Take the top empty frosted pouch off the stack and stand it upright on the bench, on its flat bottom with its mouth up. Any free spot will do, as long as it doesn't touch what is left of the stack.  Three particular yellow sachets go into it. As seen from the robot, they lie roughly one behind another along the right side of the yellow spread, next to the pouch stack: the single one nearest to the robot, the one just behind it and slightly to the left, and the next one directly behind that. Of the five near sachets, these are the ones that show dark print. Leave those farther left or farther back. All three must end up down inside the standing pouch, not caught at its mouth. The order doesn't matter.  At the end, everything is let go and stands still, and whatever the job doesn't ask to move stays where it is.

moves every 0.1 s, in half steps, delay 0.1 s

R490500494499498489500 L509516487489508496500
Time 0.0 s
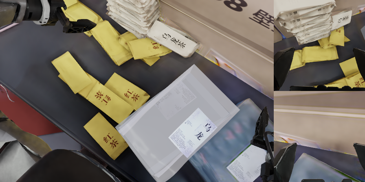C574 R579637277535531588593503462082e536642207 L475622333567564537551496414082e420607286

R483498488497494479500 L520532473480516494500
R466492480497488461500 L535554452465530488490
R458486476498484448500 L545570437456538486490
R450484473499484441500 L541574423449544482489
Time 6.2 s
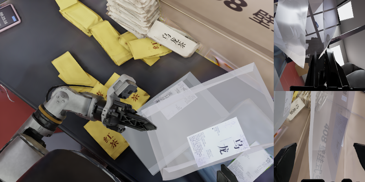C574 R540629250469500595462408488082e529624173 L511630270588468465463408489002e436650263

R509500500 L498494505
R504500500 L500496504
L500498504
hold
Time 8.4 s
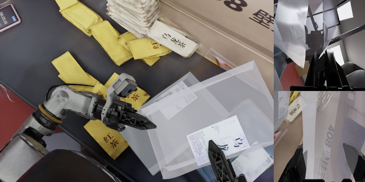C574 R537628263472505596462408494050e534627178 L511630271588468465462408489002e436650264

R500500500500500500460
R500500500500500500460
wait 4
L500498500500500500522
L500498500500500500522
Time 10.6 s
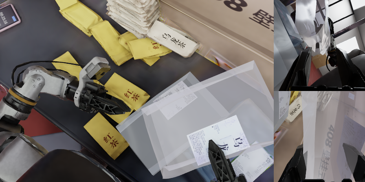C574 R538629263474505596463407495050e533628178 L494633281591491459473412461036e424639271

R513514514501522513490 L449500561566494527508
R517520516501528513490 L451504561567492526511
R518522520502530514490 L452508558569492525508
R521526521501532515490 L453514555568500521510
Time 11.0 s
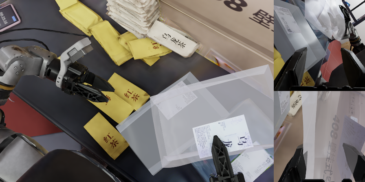C574 R541632266490501599472404498050e528632179 L486635290590522463488430430050e418628275

R521526521501532515490 L454518553566510518507
R518524520501532517490 L452528549565524516510
R518524520501532517490 L453536546562532515507
R517524521502532514490 L454548539560538516509
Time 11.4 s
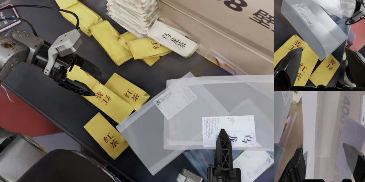C574 R545637269511500599484401502050e520639182 L478639296582543463481458411063e416621277

R517522521502530514490 L454552535559540517506e500468513
R512518521501526513490 L455556532559540517509e499468512
R509516518501522511490 L456554529558542515507
R504512514501516506490 L467544524546532509506
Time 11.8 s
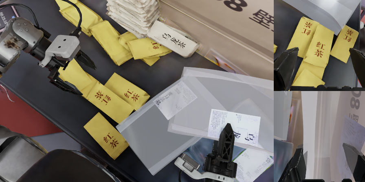C574 R548640272529500596493400502050e514643187 L471649300568561461460486409074e416618279

R502508510500512504490 L473532522537524509500
R499504507 L483518515521512508500e498480505
R494500505 L489506514512504506500e498478505
R491498504 L494498512
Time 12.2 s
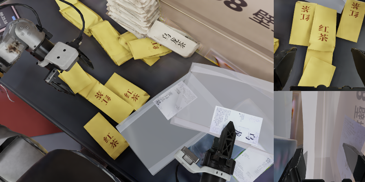C574 R550642273535501594496400503050e511645189 L468654301560571463450497414077e416617279

R491498504 L498496510
R493498503 L498496510
R495498503 L497496512
R496496502 L498494510
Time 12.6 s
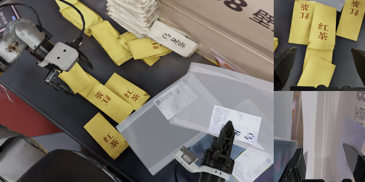C574 R549642273534502594496400503050e511645189 L468654301561570463450497413077e416616280

R496496502 L499496507
R498496501 L500496504
hold
hold
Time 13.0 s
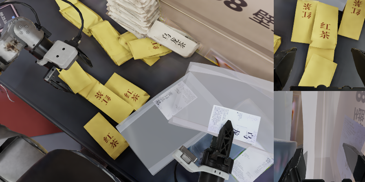C574 R549641273534501594495400503050e511645189 L468653302561571464451498413077e417617280

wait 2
L516522488500508500500
L532546474500516500500
L537568467500520500500
L531580463499520503500e522530514
L519574474500512504496e519522511
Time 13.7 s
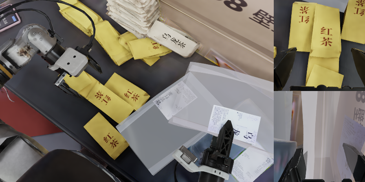C574 R549641273534501594495400503050e511645189 L475661299560569460443501418077e419621281

L505570482498506505500
L499546489
L497524495
L496510497502502504460
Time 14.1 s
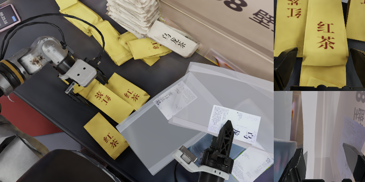C574 R549641273534501594495400503050e511645189 L475669297558570458442499419073e421624282

L500506496501502502460
L500504496501502502460
L500504496501502502460
L499502498498502501460
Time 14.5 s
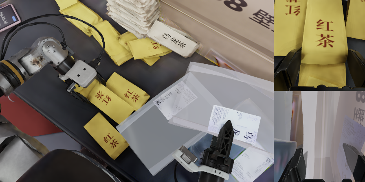C574 R549641273534501594495400503050e511645189 L475670297557570458441499419059e421624282

L499502498498502501460
L498502496
hold
hold
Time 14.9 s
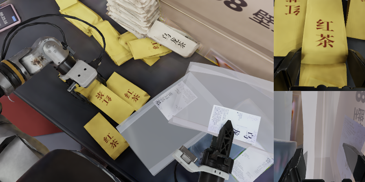C574 R549641273534501594495400503050e511645189 L475670297557570457441499419059e421624282

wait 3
L493482503
L486462509
L493428512497498495490
L506404513496496486490
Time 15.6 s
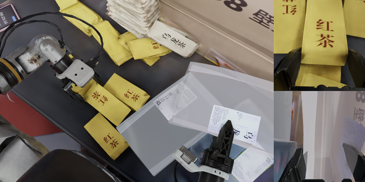C574 R549641273534501594495400503050e511645189 L472665297555571456440497420059e420620283

L529412506491488482490e490442507
L549428501491478480490e494450505
L584442491487464477490
L612444485486454476490
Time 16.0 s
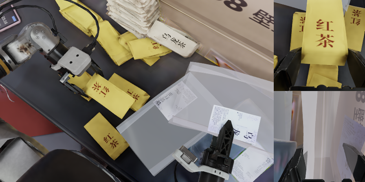C574 R549641273534501594495400503050e511645189 L479653297566564460449498414059e419613284

L602450487490458478490
L578462492493468486490
L541478498496482491490
L521488501497490495490
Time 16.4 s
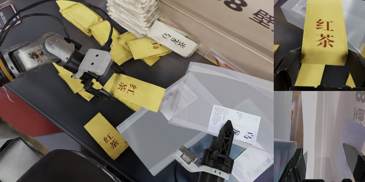C574 R549641273534501594495400503050e511645189 L494646295578555471467498406059e419612284

L506496504
L504494503
L504494503
L504492505
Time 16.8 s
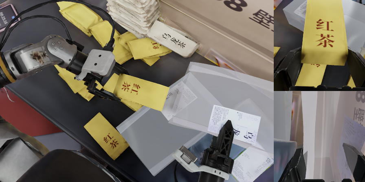C574 R549641273534501594495400503050e511645189 L494647295579555472468497405059e419612284

L504492505
L502494504
L502498504
hold
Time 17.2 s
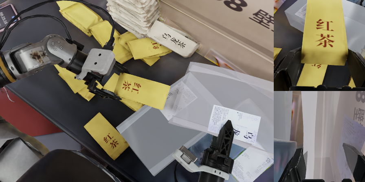C574 R549641273534501594495400503050e511645189 L495646296579554473469498405059e419612284

hold
hold
hold
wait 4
L523498492
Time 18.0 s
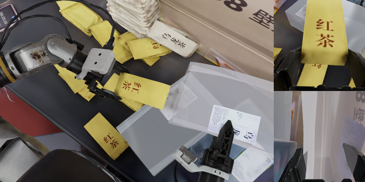C574 R549641273534501594495400503050e511645189 L495646296580554473469497405059e420613285

L544496481500496500490
L565498469
L572504461495498504490
L577506462496500506490
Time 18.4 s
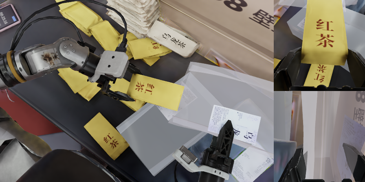C574 R549641273534501594495400503050e511645189 L506643293581553475471500404059e426617289

L574512461495500509490
L571514462497500508490
L567514464497500508490
L557512471498500505490
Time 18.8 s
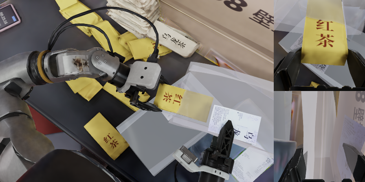C574 R549641273534501594495400503050e511645189 L521643286580553474470499405059e439624295

L549510477
L527508487
L511506495
hold
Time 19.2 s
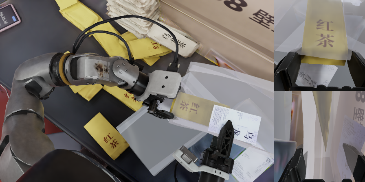C574 R549641273534501594495400503050e511645189 L527645284579555474470497404059e447626296

L503498496
L503496496
L503496496
L501496497
hold
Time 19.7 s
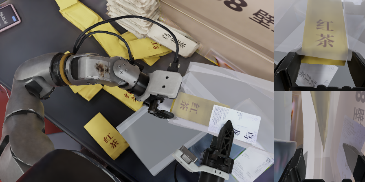C574 R549641273534501594495400503050e511645189 L527645284579555474470498405059e447626296

hold
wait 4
L500500500500500500514
L500500500500500500507
hold
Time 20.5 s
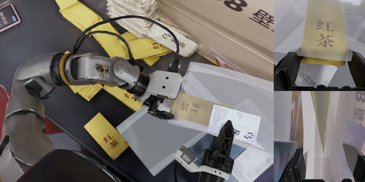C574 R549641273534501594495400503050e511645189 L527645284579555474470498404067e447626297

hold
hold
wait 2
L477488508
L455476517
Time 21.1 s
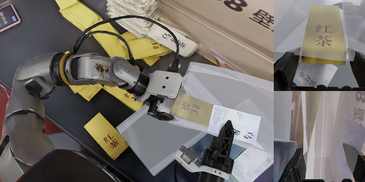C574 R549641273534501594495400503050e511645189 L526645284579555474470498405065e444625296

L416476528500500500505
L392484533499500498505
L374504519503516501506
L377512501508534503500
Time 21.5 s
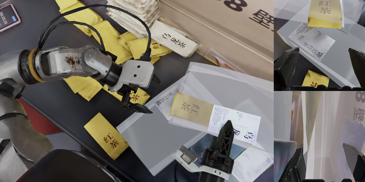C574 R549641273534501594495400503050e511645189 L506645288576558471470493405071e429618291

L380524490518548505500
L381532487519552507500
L380538486519554509500
L379542486520552510500
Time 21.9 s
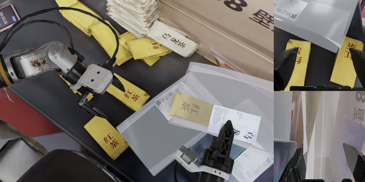C574 R549641273534501594495400503050e511645189 L483652284562564454444494417072e418609283

L404534492519542507505e481500474
L426526497516532506505e486506480
L461514503511518504500
L477510502504508505500
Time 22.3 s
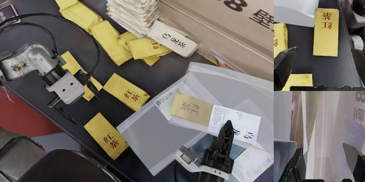C574 R549641273534501594495400503050e511645189 L470656282550570448428499431077e415608279

L492506502
L492506502
L493506499
L493506499
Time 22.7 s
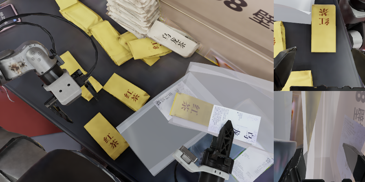C574 R549641273534501594495400503050e511645189 L469656283549570448427500431077e414608279

L495504498
L498502501
L498502501
hold
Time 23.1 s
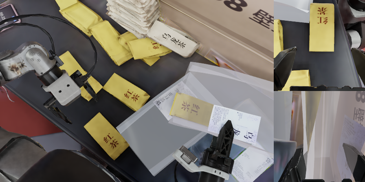C574 R549641273534501594495400503050e511645189 L469657283549570448428499431077e414608278

hold
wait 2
L515520484
L529538468500504500500
L534556460
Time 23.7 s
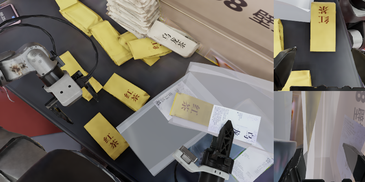C574 R549641273534501594495400503050e511645189 L471659281549570449427501432077e415610279

L528566456497506504500
L513568467496504506495
L504562480498502505495
L496540491
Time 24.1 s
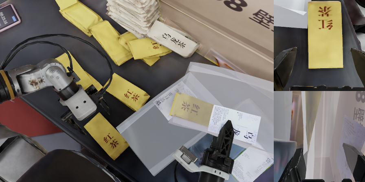C574 R549641273534501594495400503050e511645189 L475670276547570447426500433073e417618279

L496518495
L500502496500502500460
L501500497500502500460
L501500497499502498460
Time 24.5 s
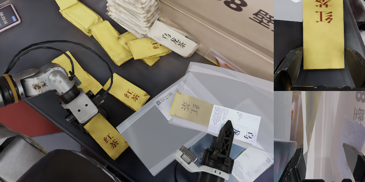C574 R549641273534501594495400503050e511645189 L475672276547571447426499433056e417621279

L501500497499502498460
L501500497499500498460
L501500497500500500460
hold
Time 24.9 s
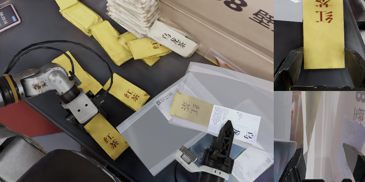C574 R549641273534501594495400503050e511645189 L475672276547571447426499433056e417621279

hold
hold
hold
L490484494497500499490
L479468488
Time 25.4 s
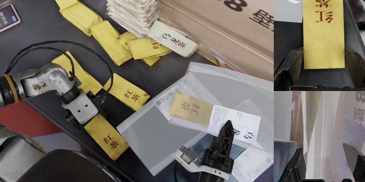C574 R549641273534501594495400503050e511645189 L474672275546571447426498433056e416618279

L481426489485502487490
L494392496478504473490
L513382514475500470490
L525386535478494473490
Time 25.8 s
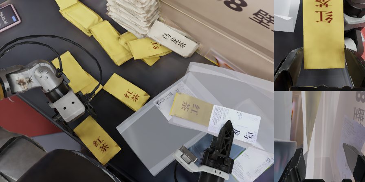C574 R549641273534501594495400503050e511645189 L470658273550560438424495435056e415611279

L552418568491478486490
L570450593502464499490
L579476606505454511490
L574492606499450516490
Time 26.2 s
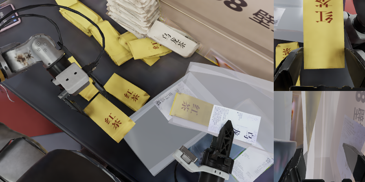C574 R549641273534501594495400503050e511645189 L483646288563558448435502424056e419609284

L570500606499450521490
L567504610502450523490
L549506590503458521490
L533506571503468516490
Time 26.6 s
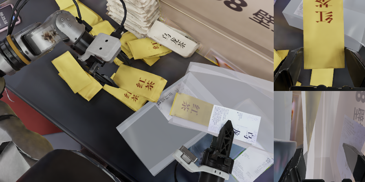C574 R549641273534501594495400503050e511645189 L497644305569563465457498410056e428614292

L512504543502480510490
L505498524502490504490
L500496513
L501492513
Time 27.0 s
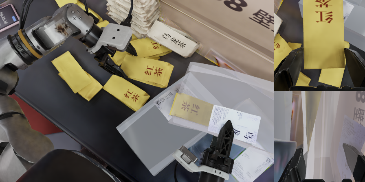C574 R549641273534501594495400503050e511645189 L498646309568567470464495407056e432615294

L502490510
L502488510
L503490505
L503492505
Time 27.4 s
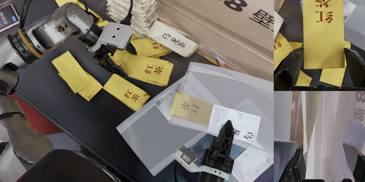C574 R549641273534501594495400503050e511645189 L498646310568567471464496407056e432615294

L502494504
L501496502
hold
hold
